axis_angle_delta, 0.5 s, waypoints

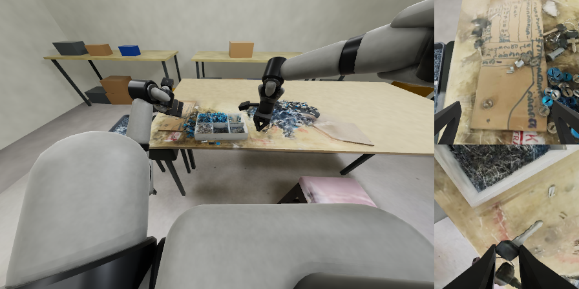R 515 -145 68, 1 -1 -100, 88 -47 2, 22. L 595 279 116, 74 11 -66, -3 -98 -20, 89. Base. Camera 64 58 418, 70 -1 -71, -1 -100 0

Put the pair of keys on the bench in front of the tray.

right position: -6.5 10.7 -0.8; rotation: 0.00 -0.05 1.00 27.5; gripper: 1.6
left position: 0.0 0.0 0.0; rotation: -0.57 -0.55 -0.61 0.2
base: 0.0 0.0 0.0
